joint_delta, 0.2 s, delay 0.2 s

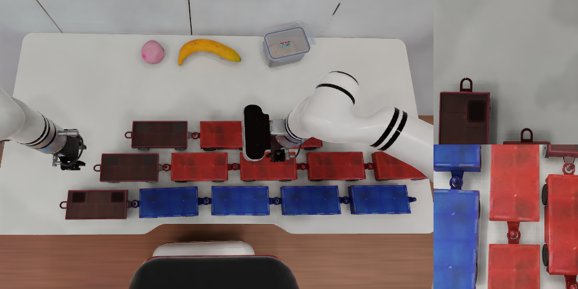R joints 55 81 -132 -90 -107 -81 146, 331 -163 137, 6 6 -100, 100 3 6, 35. L joints -45 -64 131 93 99 79 44, 313 279 152, 1 0 -100, 100 2 1, 35. Camera 149 -8 858, 25 -3 -97, -2 -100 3

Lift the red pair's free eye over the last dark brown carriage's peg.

R416389537454548462417501 L513501483506503515505501
